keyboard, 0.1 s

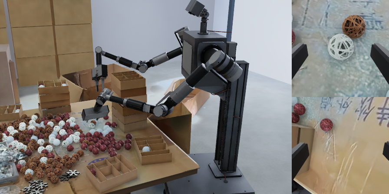R -331 696 2081, 6 87 -48, -62 41 67, 70. L -345 808 1782, -31 69 65, 90 0 43, 60. Camera 881, 0 34 94, 100 0 0

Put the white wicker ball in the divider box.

R> x1 L> f1 x1
